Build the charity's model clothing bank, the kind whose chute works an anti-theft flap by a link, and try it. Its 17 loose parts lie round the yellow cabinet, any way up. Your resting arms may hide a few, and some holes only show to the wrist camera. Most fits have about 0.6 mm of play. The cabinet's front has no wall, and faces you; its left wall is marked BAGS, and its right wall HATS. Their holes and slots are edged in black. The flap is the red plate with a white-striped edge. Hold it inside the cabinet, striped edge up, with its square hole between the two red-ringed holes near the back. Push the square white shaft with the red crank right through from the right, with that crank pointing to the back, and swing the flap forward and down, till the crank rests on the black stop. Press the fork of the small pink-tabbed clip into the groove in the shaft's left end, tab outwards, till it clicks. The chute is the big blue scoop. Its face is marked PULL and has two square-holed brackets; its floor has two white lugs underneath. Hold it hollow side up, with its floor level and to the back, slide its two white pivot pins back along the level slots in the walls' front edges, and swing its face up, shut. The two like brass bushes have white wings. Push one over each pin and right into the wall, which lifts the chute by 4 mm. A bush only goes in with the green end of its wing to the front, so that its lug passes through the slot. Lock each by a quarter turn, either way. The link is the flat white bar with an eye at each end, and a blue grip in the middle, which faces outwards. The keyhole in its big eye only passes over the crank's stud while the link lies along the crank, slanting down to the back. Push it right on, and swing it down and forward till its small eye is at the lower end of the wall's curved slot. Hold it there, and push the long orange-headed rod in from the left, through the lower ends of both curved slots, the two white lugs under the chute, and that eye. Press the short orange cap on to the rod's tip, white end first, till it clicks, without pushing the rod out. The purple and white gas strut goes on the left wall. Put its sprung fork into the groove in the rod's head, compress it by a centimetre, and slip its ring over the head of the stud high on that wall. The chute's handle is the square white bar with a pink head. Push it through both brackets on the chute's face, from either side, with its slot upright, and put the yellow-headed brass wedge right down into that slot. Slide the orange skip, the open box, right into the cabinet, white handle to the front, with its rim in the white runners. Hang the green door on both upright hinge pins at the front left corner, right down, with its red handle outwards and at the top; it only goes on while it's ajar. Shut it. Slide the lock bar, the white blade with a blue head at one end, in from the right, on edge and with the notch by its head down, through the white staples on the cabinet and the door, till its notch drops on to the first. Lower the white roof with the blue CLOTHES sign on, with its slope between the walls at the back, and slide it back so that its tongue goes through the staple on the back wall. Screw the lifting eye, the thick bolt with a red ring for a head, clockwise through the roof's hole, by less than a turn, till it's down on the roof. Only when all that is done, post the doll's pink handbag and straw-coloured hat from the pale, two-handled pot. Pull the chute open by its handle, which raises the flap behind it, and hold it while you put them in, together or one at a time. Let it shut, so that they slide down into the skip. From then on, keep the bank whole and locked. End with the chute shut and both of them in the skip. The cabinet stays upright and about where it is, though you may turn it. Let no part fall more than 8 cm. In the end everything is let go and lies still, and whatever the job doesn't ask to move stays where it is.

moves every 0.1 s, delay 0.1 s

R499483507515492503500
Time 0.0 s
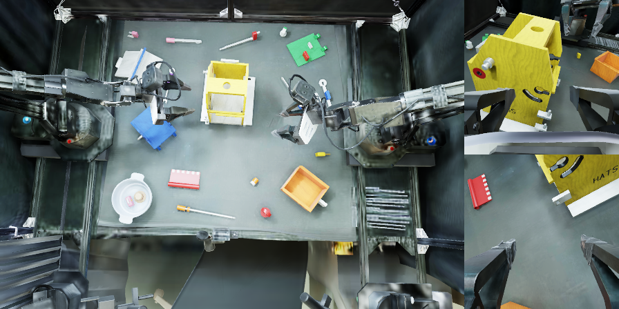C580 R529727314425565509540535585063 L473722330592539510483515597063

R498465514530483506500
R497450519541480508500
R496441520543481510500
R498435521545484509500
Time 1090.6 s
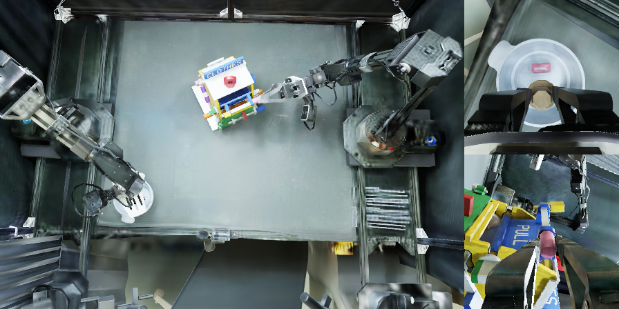C580 R515719327410500456516407467014 L425750265476597489545501411022

R502510493506500502490 L501495500
R503510492509500504490 L501498500
R503511492511500505490
R503512492511499505490
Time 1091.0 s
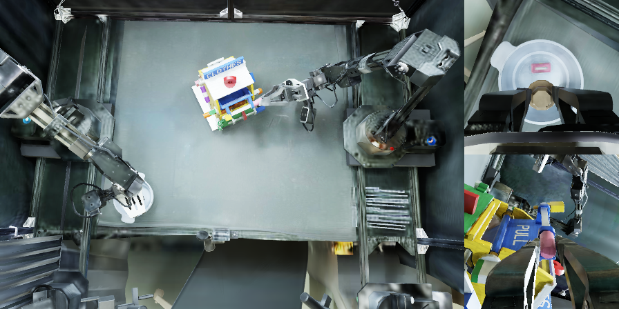C580 R516721326410500456521412457014 L425749265476597489545501411022

R503513493512500505490
R503512493512500505490
R503512493511500505490
R502512494511500505490
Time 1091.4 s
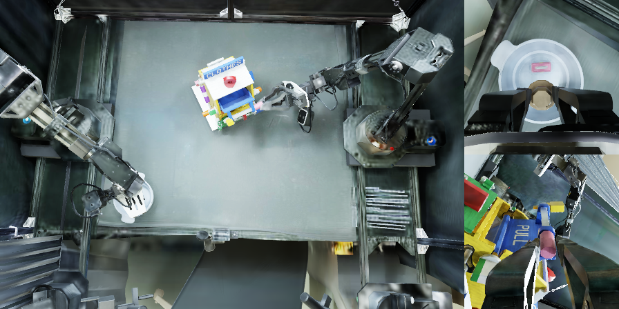C580 R517723324410500456528423443014 L425749265476597490545501411022

R502512495512500505490
R502513494512500504490
R502513495512500505490
R503514495511500505490
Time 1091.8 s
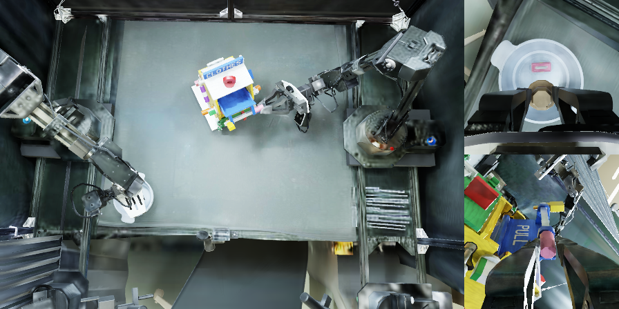C580 R517726323410500456534435432014 L425749265476597489545501411022

R502513496511501505490
R503513496512501504490
R502513497512500504490
R502510498507500502490
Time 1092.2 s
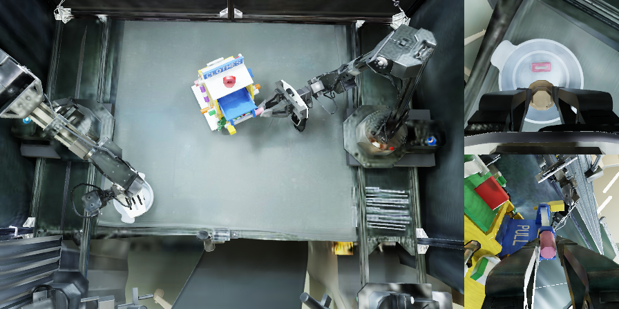C580 R517729322410500456538450422014 L425749265476597489545501411022

R502507498
R501505498
R501505498
R501504499
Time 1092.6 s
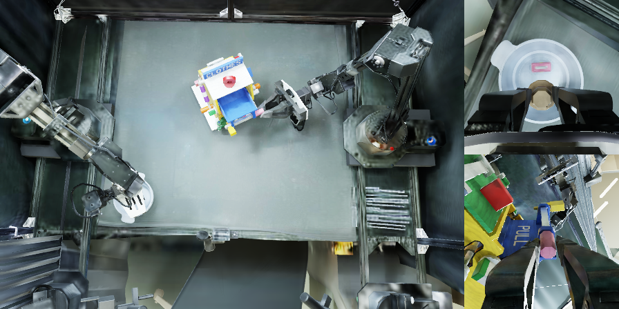C580 R517730322410500456539454420015 L425749265476597489545501411022

R501504498
R502505499
R502504499
R501504498
R501504498
R502504499
R502504499
R501505498
R502505499
R502504498
R501504499
R501504498
R501504499
R502504499
R501504498
R502505499
R502504498
R501504498
R501504499
R501504498
R501504498 L508496507500492500490
R502504498 L516492512500485500490
R501504498 L533482525500475500490
R502504499 L546475533499470500490
R502504498 L553471539499469500490
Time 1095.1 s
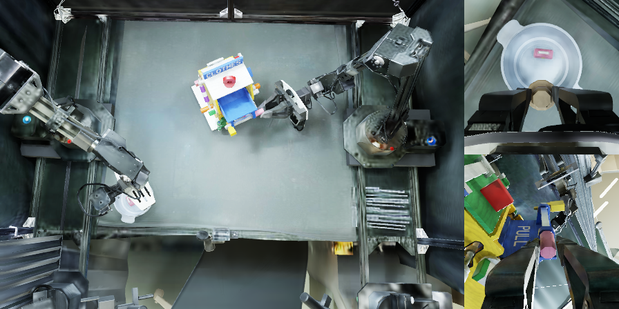C580 R517730322410500456539454420015 L433745270479597485562502422022

R501504498 L554470540500471499490
R502504499 L554470540500473499490
R502505499 L553472539500475500490
R501504498 L554472540500476500490
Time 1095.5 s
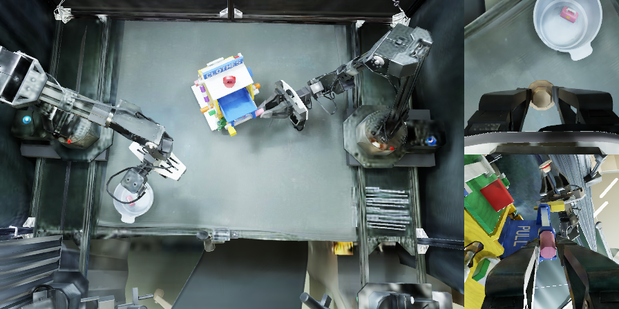C580 R517730322410500456539454420015 L452734283487597478586500449022

R501504498 L553473540500476501490
R501504498 L554472540500477500490
R501504499 L554472541500477500490
R501504499 L555471540500476500490
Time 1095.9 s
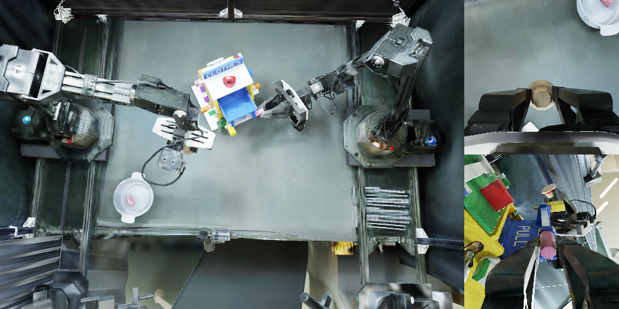C580 R517730322410500456539454420015 L471725297493597475597501476022

R501504498 L554471541500476500490
R501504499 L553471540500475500490
R501503499 L554470541500474499490
R502503498 L554470541500471499490
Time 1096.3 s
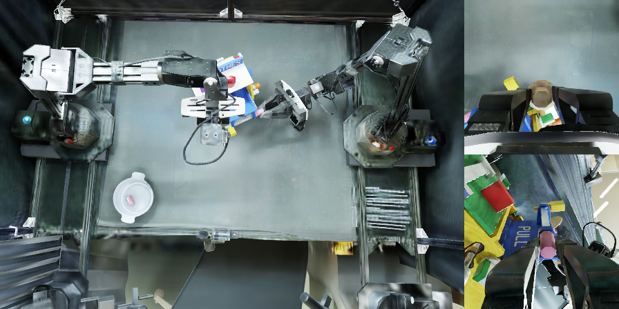C580 R517730322410500456539454420015 L490715310500597475600501507022

R501503499 L554470541500469499490
R501503499 L539480532501474499490
R502503498 L524492523501481498490
R501503499 L511503513501490498490
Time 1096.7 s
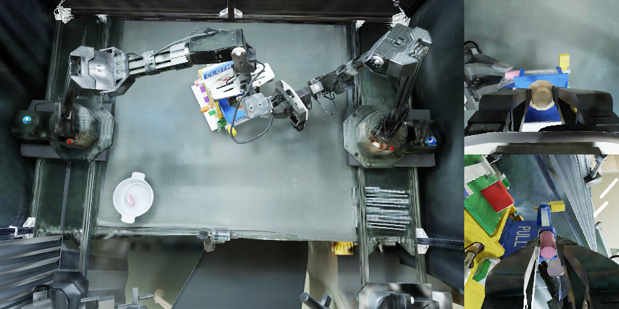C580 R517730322410500456539454420015 L506708322508597477591502540022

R501503499 L505509508500496498490
R501503499 L501514506
R501503499 L499515505
R501503499 L497509505
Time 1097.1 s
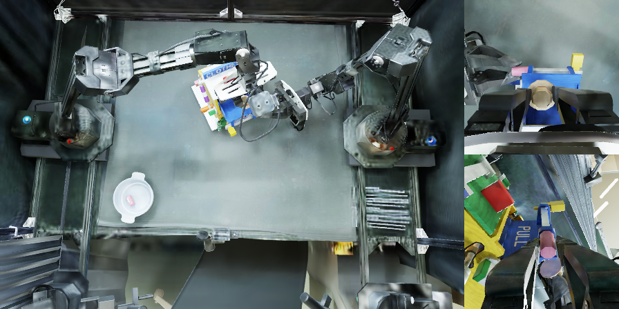C580 R517730322410500456539454420015 L508714324509597477589503546022

R501502499 L498502505
R502503498 L498496505
R501502498 L498493504
R501502499 L499489503
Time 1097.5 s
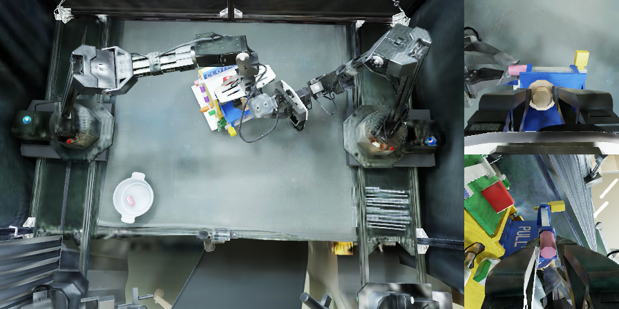C580 R517731322410500456539454420015 L508719325509597477589503546022

R501502499 L498488503
R502502498 L499490503
R502502498 L499489503
R501502499 L499489504
R501502499 L499490503
R501502499 L498489503
R501502499 L499489504
R501503499 L499491502
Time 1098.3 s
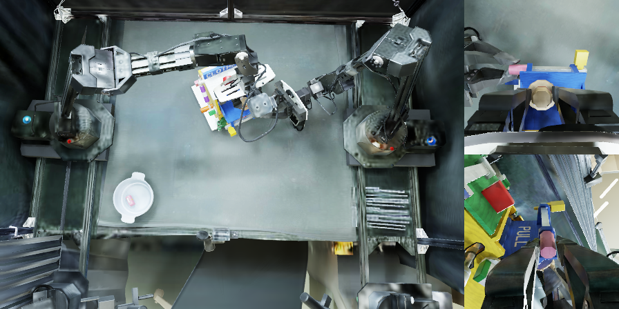C580 R517731322410500456539454420015 L508718325509597477589502546022

R502503498 L499493503
R501502498 L499493503
R501502498 L499493502
R502502498 L499494502
R501502499 L499494502
R501502499 L499494502
R501502499 L499494502
R502503498 L499494502
R501502498 L499493502
R501502499 L499494502
R501501499 L499494502
R501502499 L499494502
R501502499 L499493502
R501502499 L499495502
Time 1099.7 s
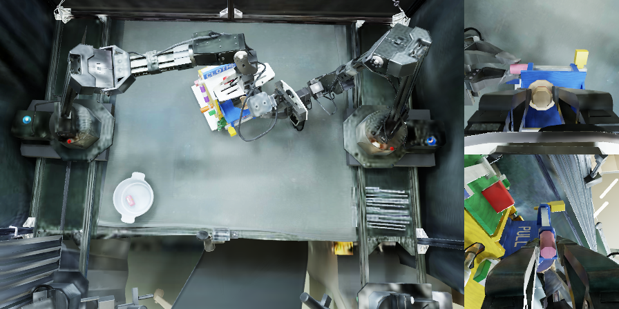C580 R517731322410500456539454420015 L508717325510597477589501546022

R501502499 L500497501
R501502499
R501502499
R501501499
R502502499 L499503501
R501501499 L499505501
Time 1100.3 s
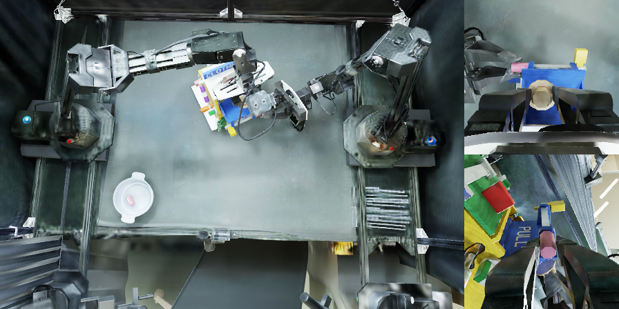C580 R517731322410500456539454420015 L508716326511597478589501546022

R501502499 L499505502
R501502498 L499506502
R501502499 L500507501
L500506501
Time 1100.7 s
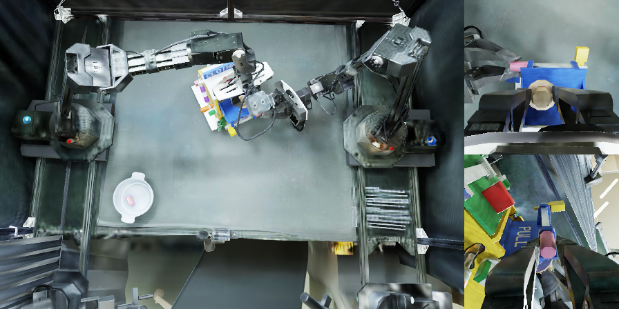C580 R517731322410500456539454420015 L507718326511597478589500546022

R501502499 L499507501
L499507501
R501501498 L499506501
R501501499 L500506501
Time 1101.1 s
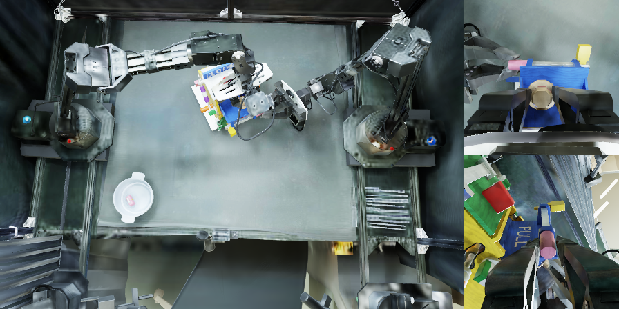C580 R517731322410500456539454420015 L507720327511597478589500546022

R501501499 L500507501
R501502499 L500506501
R501501499 L500506500
R501502499 L499508500
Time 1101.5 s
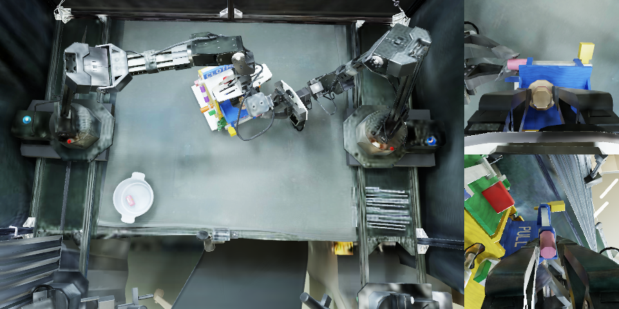C580 R517731322410500456539454420015 L507722327511597478589500546022

R501501499 L499507500
L499504501
R501501499
R501502499
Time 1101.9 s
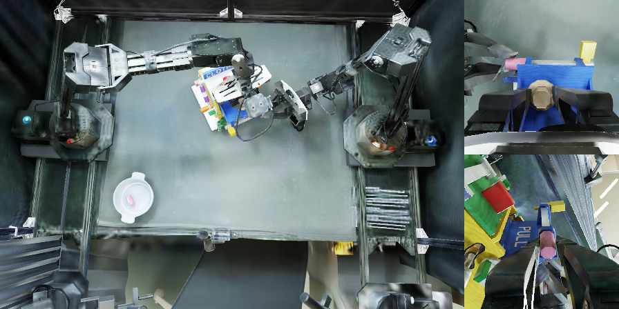C580 R517731322410500456539454420015 L507724327511597478589500546022

R501501498
R501502499
hold
R501501499
hold
hold
hold
R501502499
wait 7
L500501499500500501514
L499501499500500501513
L499500499500500500510
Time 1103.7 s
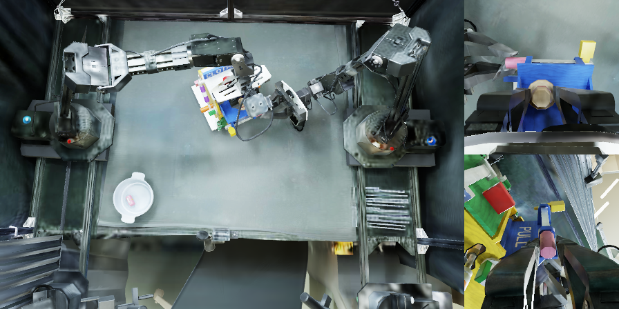C580 R517731322410501456538454420015 L507724327511597478589501546029

hold
hold
hold
hold
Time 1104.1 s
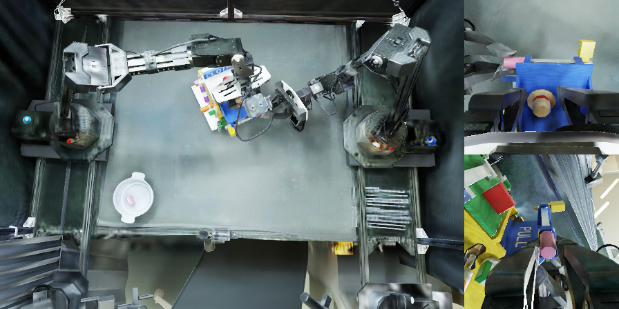C580 R517731322410501456538454420015 L506724327511597478589501546035

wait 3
L500495499
L501489499
L502479498
L504473496
L505471495
L505472494
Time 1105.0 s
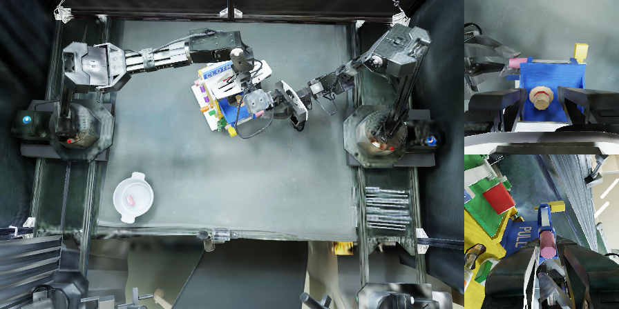C580 R518731322410501456538454420015 L507716327512597478589500546035

L503478491500502501500
L501481489500504501500
L486497479500514501507
L472510471500524501507
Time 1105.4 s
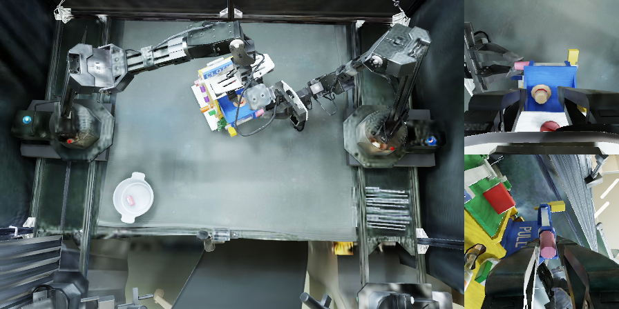C580 R518731322410501456538454420015 L506707325511597478590500543036

L459519463500528500500
L452521459500528500500
L449527458500526501500
L448529458500525501500
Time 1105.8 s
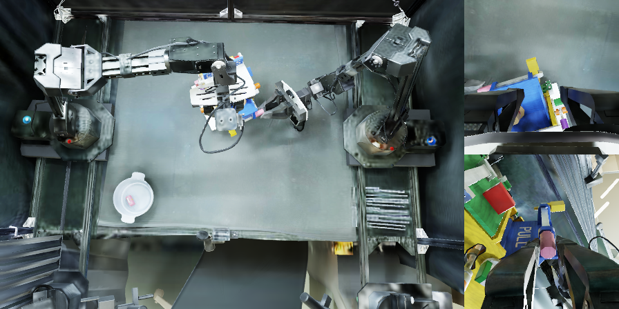C580 R518731322410501456538454420015 L492713314503597475599500512041

L448531459500523501500
L448531459500523501500
L447531459500522502500
L447532460500522502500
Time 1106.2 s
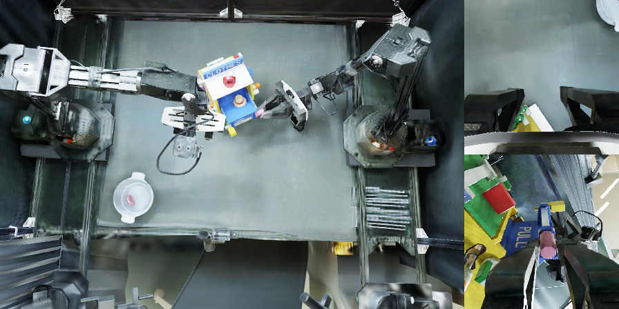C580 R518731322410501456538454420015 L473721300497597475599499484041

L446532460500523502500
L446534460500523502500
L446534461501523502500
L446533460501524503500
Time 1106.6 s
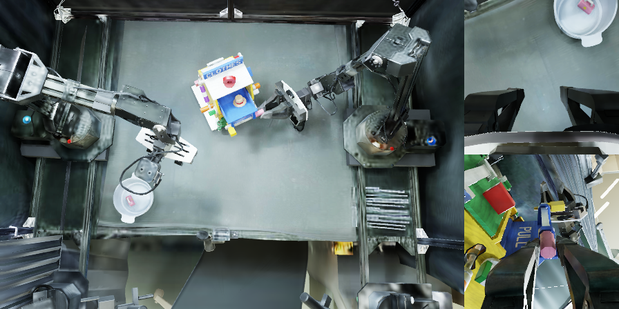C580 R518731322410501456538454420015 L455731287491597477591499458041

L446533461501525503500
L445533462501527503500
L446533463502529502500
L448533465502531502500
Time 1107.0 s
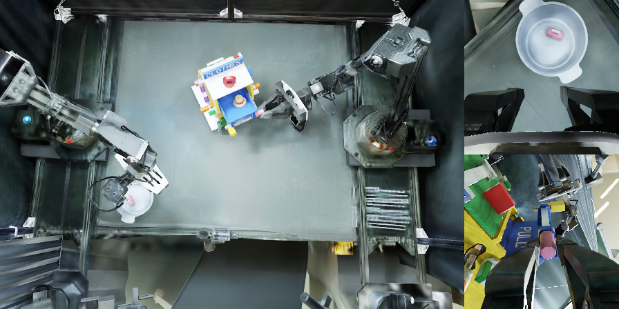C580 R518731322410501456538454420015 L437740273484597481573499432041

L460530474502525502500
L472530484502517503500
L484529493503509503500
L489528497503504503500
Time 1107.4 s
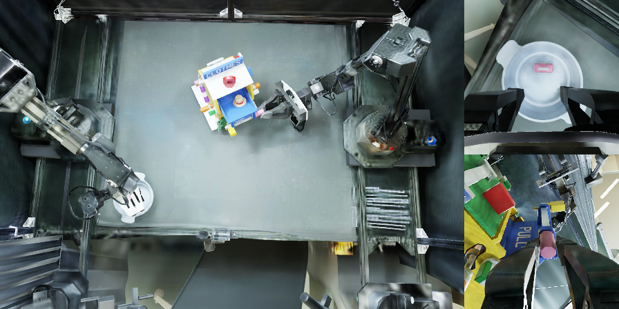C580 R518731322410501456538454420015 L425747264481597486552498415041

L490525499503502503500
L491522500502501503500
L492516501503502503500
L494512500502502503500
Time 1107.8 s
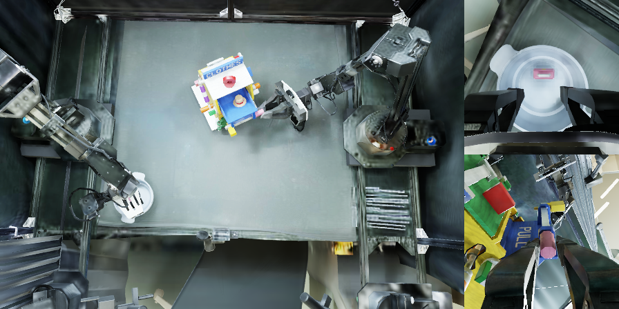C580 R518731322410501456538454420015 L423753263481597486551498414041

L495510502503501504500
L495509502503501503500
L495509502503501503500
L496509502502501503500
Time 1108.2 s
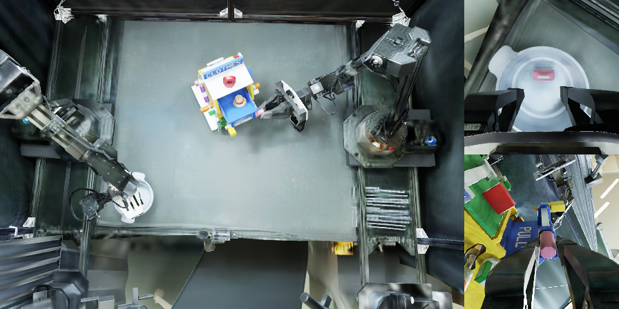C580 R518731322410501456538454420015 L423753263480597486551498414041

L496509502503501503500
L496509502503501503500
L496508502503501503500
L496508502503501503500
L496508502503501503500
L496508502503501503500
L496508502502501502500
L496508502502501502500
L496507501502501502500
L497506501502501502500
L496506501502501502500
L497505501
L497505501
L497505501
L497506502
L497505501
L497505502
L497505501
L497505501
L497508500
L496511501502501502500
L496511500502501502500
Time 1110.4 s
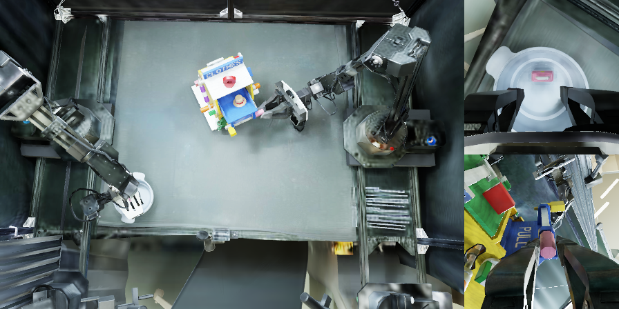C580 R518731322410501456538454420015 L422754263479597487551500414041

L494512501502502502500
L494513501502501502500
L494513501502501502500
L493513501502501503500
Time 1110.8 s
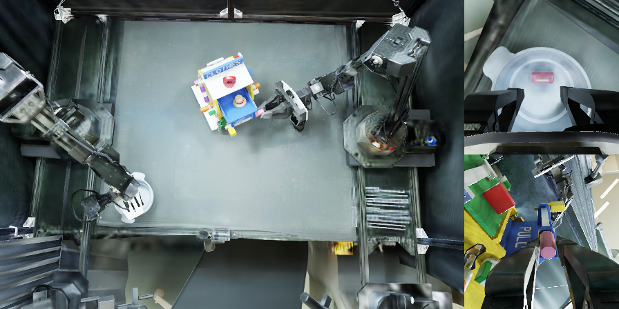C580 R518731322410501456538454420015 L422757263479597488550500414041

L493513501502502503500
L494512501502501502500
L494512501502501502500
L493513501502501502500
